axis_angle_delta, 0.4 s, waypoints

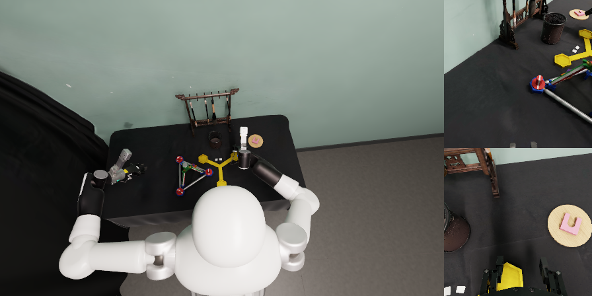R 572 -120 97, 66 -3 -75, -9 -99 -4, 53. L 450 447 152, 50 -50 -71, -71 -70 0, 22. Camera 0 -2 1267, 44 0 -90, -5 -100 -2

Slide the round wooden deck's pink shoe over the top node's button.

right position: 6.1 -10.6 -4.9; rotation: -0.06 0.19 -0.98 23.5; gripper: 5.3
left position: 0.0 0.0 0.0; gripper: 2.2
